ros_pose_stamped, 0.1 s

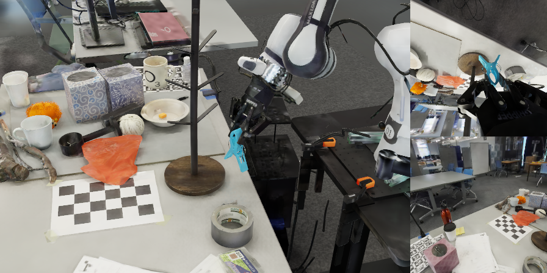R 433 -118 138, 49 16 -86, -36 93 -4, 33. Camera 810 973 898, -21 -81 -55, -97 26 0
pose: {position: {x: 0.4330, y: -0.1180, z: 0.1378}, orientation: {x: -0.180, y: 0.947, z: 0.031, w: 0.266}}
gripper: {position: 0.0328}

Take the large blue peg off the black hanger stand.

pose: {position: {x: 0.4411, y: -0.0793, z: 0.1289}, orientation: {x: -0.189, y: 0.940, z: 0.045, w: 0.279}}
gripper: {position: 0.0000}
